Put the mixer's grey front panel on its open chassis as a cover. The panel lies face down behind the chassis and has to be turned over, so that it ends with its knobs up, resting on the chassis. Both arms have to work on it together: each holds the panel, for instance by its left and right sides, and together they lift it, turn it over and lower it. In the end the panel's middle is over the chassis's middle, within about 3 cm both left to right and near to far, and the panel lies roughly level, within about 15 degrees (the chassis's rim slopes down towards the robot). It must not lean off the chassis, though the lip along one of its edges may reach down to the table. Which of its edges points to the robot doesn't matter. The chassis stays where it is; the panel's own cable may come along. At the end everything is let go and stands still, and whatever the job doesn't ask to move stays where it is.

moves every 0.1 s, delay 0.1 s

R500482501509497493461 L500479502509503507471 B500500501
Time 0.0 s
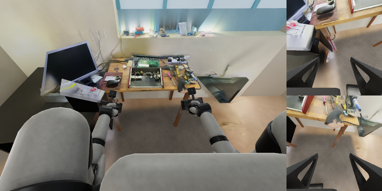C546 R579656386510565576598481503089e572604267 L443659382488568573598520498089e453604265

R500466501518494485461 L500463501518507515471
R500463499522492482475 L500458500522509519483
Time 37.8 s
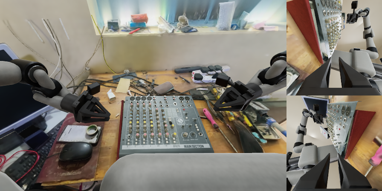C546 R561580313410532471531595508021e608510265 L470581304592532478531405494022e417507255

R503503498 L498501498
R502502499 L498501499
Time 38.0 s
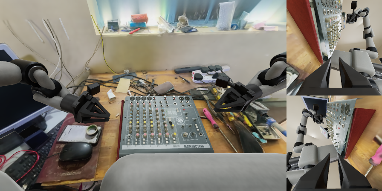C546 R561580312410532471531595507021e608510265 L470581304592532478531405494022e417507255

R502501500
R502501500
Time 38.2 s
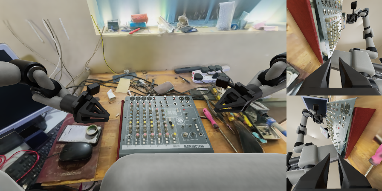C546 R561580312410532471531595507021e608510265 L469581304592531478531405494022e417507255

hold
hold
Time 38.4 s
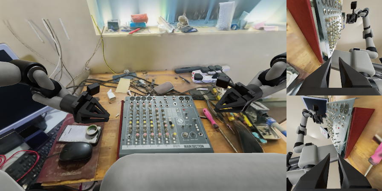C546 R561580312410532471531595507021e608510265 L469581304592531478531405494022e417507255

hold
hold
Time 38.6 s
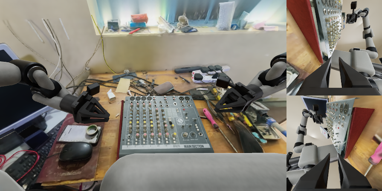C546 R561580312410532471531595507021e608510265 L469581304592531478531405494022e417507255

hold
hold
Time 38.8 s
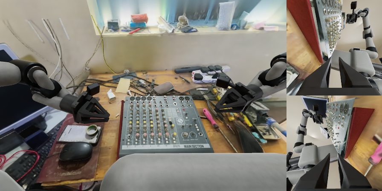C546 R561580312410532471531595507021e608510265 L469581304592531478531405494022e417507255

hold
hold
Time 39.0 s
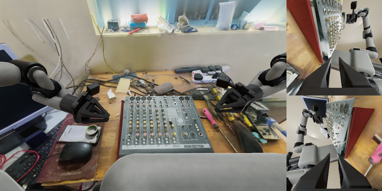C546 R561580312410532471531595507021e608510265 L469581304592531478531405494022e417507255

hold
hold
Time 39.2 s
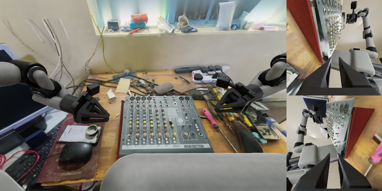C546 R561580312410532471531595507021e608510265 L469581304592531478531405494022e417507255

hold
hold
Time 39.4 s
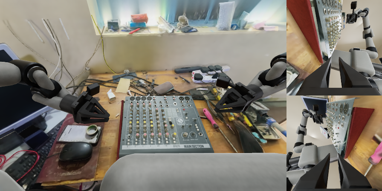C546 R561580312410532471531595507021e608510265 L469581304592531478531405494022e417507255

hold
hold
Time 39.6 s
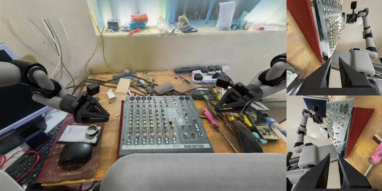C546 R561580312410532471531595507021e608510265 L469581304592531478531405494022e417507255

done
